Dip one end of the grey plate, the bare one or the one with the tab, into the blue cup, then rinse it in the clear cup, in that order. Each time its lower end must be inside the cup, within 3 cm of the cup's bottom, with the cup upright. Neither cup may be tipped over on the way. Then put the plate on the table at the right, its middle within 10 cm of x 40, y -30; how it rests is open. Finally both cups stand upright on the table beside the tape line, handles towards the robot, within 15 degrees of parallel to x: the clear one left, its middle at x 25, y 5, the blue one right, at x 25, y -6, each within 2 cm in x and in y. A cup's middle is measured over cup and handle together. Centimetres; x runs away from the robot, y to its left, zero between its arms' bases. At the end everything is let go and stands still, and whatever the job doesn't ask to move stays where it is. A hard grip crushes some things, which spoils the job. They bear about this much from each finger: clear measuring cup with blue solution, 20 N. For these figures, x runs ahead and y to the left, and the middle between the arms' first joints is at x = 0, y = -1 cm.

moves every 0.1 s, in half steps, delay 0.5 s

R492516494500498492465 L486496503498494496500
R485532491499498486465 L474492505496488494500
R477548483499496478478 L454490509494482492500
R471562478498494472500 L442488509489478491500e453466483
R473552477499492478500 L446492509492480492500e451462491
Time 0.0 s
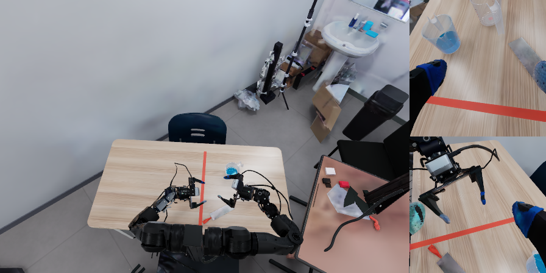C558 R519766343411531534534495594091e585734277 L502801348590540519509527404091e425769295

R475552477497490478500 L442494503492480494500
R477562479496490472500 L438486509489476491500
R479546483499492480500 L450492505492482492500
R479544483499490480500e493516520 L446490507492480492500
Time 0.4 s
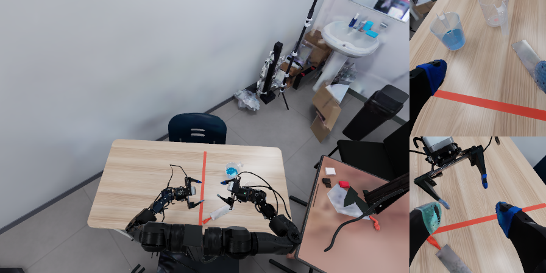C558 R516774340416544532531490595056e584736278 L495798350590534529523521405091e421767292

R481560481496488472500e490520529 L438484507489474489500e465460480
R483542485499490480500 L450492505492480494500e471464488
R483538487499490480500 L448494501492482496500
R485556483498486470500 L440486503489476489500
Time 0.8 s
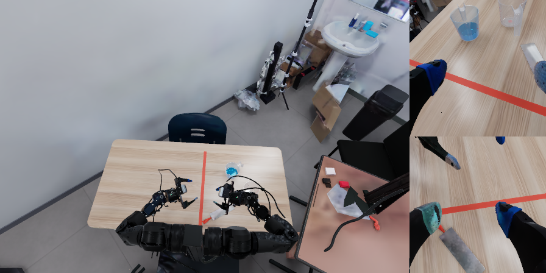C558 R512785336423558525523488597056e583741281 L485796351587531538536513408091e413760288

R485540485497490482500 L452490505492482494500
R483538485497490484500 L482500499496494500500
R491558482496486472500e480520535
R484568473494482466500e470528544
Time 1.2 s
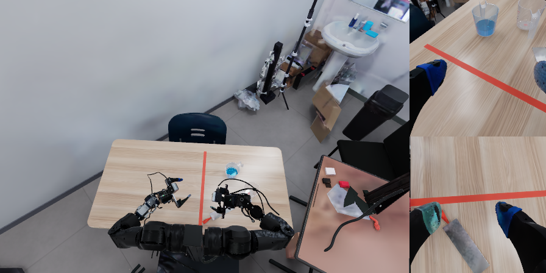C558 R510795332433571519514486598056e581745284 L476794351582528549550504414091e408755285

R485566477496482466500
R483564477496482468500 L500498504
R482566473496482466500
R484562473496484468500
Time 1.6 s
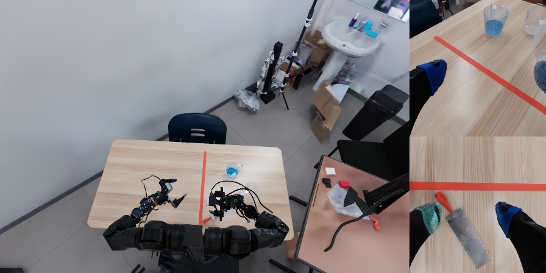C558 R508805328445583511502488599056e577750289 L470792352579527555557499418091e406751283

R485554477497486474500
R489544483497488478500
R493526490497494488500e474526493
R495522490500496492500e479524487
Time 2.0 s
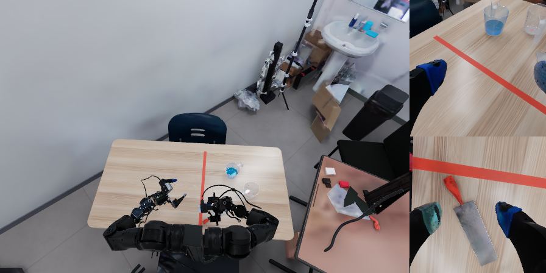C558 R506818323466594503487492599056e570757296 L470792352579527555557499418091e406751283

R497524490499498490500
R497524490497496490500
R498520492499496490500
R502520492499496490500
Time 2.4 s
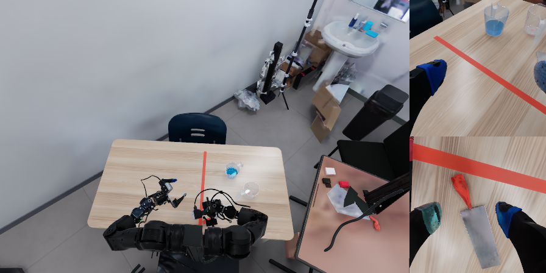C558 R504826319480598499478496597056e562762299 L470792352579527555557499418091e406751283

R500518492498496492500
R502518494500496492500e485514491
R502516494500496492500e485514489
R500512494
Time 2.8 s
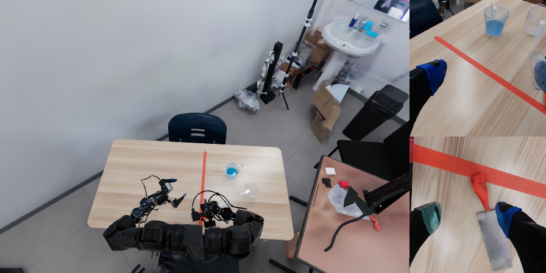C558 R504830318486599499476498597056e559766298 L470792352579527555557499418091e406751283

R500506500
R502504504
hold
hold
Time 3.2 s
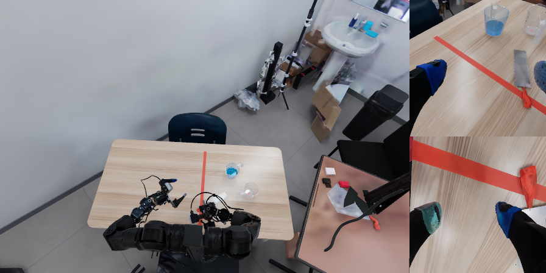C558 R504833316491600498473500596056e556767298 L470792352579527555557499418091e406751282

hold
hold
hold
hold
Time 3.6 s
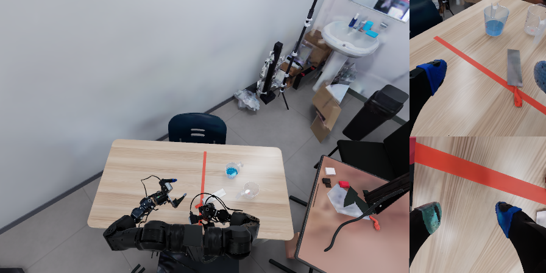C558 R503834316492600497473500596056e555768297 L470792352579527555557499418091e406751282

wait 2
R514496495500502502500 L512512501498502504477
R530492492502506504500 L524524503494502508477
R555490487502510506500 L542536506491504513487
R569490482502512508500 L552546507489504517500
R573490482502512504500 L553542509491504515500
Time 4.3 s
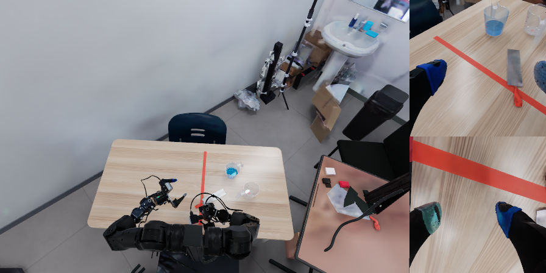C558 R504834317493600498473500596056e557768297 L470792352579527555557499418091e407752283

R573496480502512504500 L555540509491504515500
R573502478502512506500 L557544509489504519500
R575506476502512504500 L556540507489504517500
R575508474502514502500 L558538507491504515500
